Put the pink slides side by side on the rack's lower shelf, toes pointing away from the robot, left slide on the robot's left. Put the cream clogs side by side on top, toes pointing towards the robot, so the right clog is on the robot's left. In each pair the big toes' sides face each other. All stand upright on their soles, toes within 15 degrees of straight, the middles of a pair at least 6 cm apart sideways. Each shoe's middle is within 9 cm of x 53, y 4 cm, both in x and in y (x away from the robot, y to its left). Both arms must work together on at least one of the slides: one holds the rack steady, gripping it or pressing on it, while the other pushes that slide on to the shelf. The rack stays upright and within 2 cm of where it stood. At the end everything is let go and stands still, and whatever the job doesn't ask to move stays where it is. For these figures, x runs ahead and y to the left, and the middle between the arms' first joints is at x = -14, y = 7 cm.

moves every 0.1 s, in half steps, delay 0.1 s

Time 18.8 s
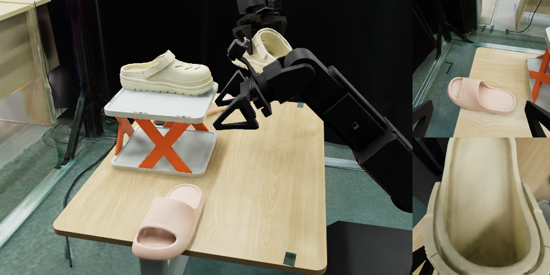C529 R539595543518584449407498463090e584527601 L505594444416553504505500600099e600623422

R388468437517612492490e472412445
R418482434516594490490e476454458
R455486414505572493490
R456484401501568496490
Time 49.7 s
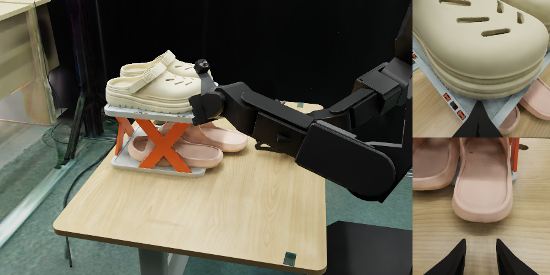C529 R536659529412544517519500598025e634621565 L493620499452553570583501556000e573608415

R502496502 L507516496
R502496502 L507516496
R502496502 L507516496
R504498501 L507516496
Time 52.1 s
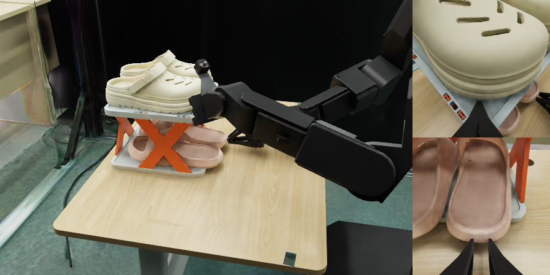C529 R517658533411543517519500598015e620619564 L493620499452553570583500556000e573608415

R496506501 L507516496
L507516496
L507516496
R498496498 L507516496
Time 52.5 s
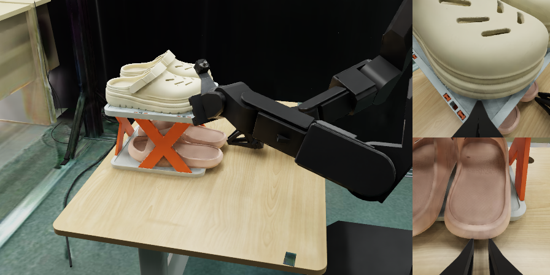C529 R517659533412544518520500598015e619619563 L493620499452553570583500556000e573608415

R498496498 L505516497
L507516496
L507516496
L507516496
L505516497
R529496492 L515490484
R557494488 L523466473
R586482479 L535454443
R604484479 L541442424501498506500
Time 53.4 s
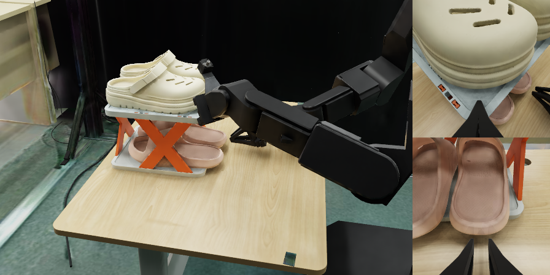C529 R521657532412544518521501598015e622619564 L498619497456557570584498555000e576608412

R595470483500494500540 L541446417502498508540
R582456480500494502540 L541456427504500507540
R548466487501496504540 L524470458501500506540
R522488489498496500540e523502503 L506476482501500506540
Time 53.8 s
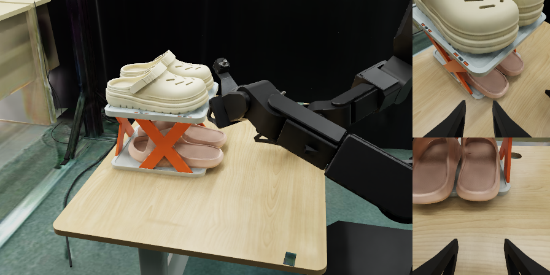C529 R537652529412544518520500598055e634621567 L506614482455557569583498556035e584609401

R510500498500498500539 L496476501503500505540
R509500504502500502522 L494478501503500505540
R509500502502500500507 L494478501503500505528
R508500500 L494478501501500506514
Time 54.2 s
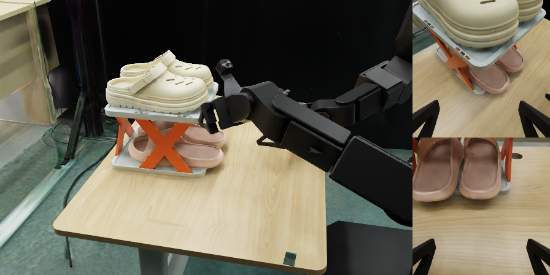C529 R538651529412544517519500598099e636621567 L506614481455557569583499556090e585608399

R506500499 L496482501501500504505
R504500499 L496488501
L496490499
L496492501
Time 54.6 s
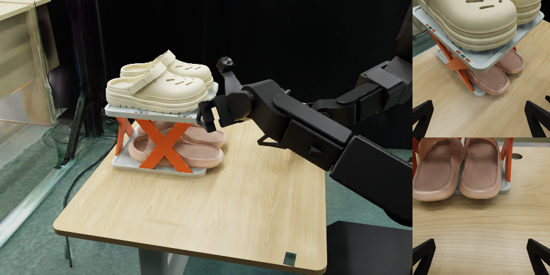C529 R539651529412544517519500598099e636621567 L507613481454556569583499556099e585608399

L496494501
hold
hold
hold
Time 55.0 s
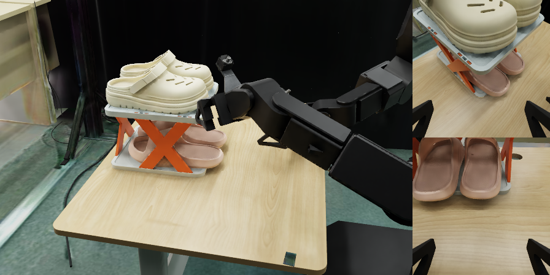C529 R539651529412544517519500598099e636621567 L506612481454555569583500556099e584608399

hold
hold
hold
hold
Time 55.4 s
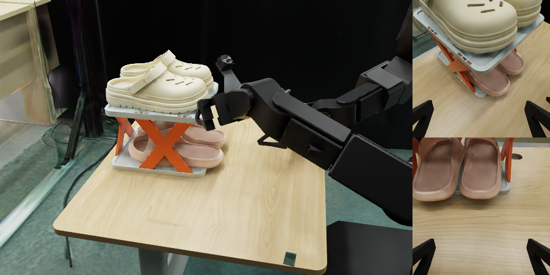C529 R539651529412544517519500598099e636621567 L506612481454555569583500556099e584608399

hold
hold
hold
hold
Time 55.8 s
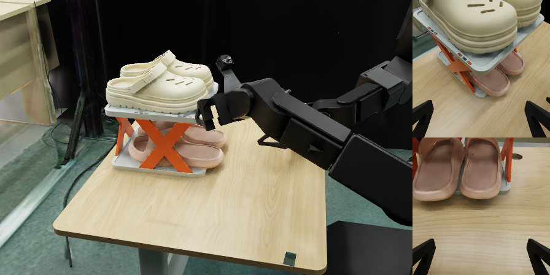C529 R539651528412544517519500598099e636621567 L506612481454555569583500556099e584608399

hold
hold
hold
hold
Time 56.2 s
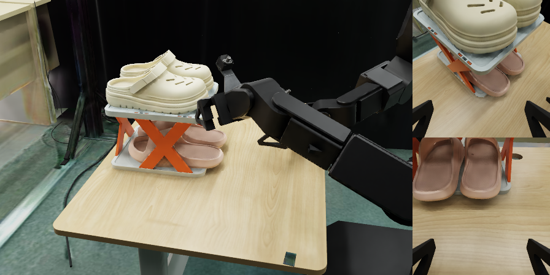C529 R539651528412544517519500598099e636621567 L506612481454555569583500556099e584608399

done
